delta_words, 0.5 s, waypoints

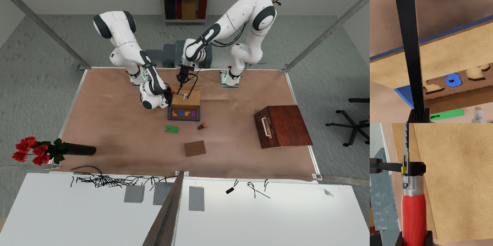R -150 859 592, 32 61 72, -24 79 -56, 23. L -44 850 645, -23 81 -54, 91 -1 -40, 9. Camera 1063, -1 95 31, 100 1 0

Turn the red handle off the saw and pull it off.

R left 1 up 2 away 1 tipnear 21 tipleft 10 close 23 L down 1 away 1 tipaway 0 close 9
